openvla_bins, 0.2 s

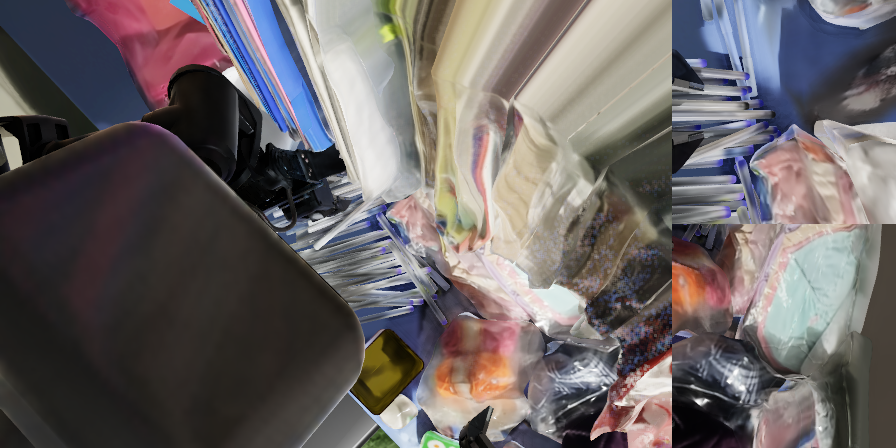R 235 245 738, 42 -60 68, 86 50 -9, 106. L -1 -48 889, 45 0 89, 33 93 -17, 31. Camera 929, 0 -17 -98

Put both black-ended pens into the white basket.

128 128 128 128 128 128 255 131 128 134 130 128 128 49
